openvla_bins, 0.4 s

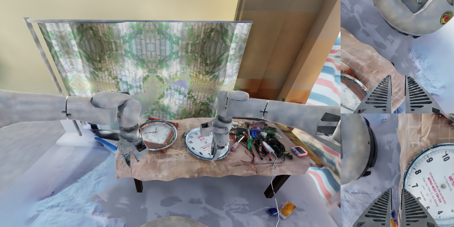R 232 222 732, -1 84 55, 0 -55 84, 25. L -177 229 655, -11 76 64, -74 36 -57, 36. Base. Camera 674, 1 -84 -55

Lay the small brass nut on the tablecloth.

128 128 128 128 128 128 53 128 128 128 128 128 128 79 144 128 128
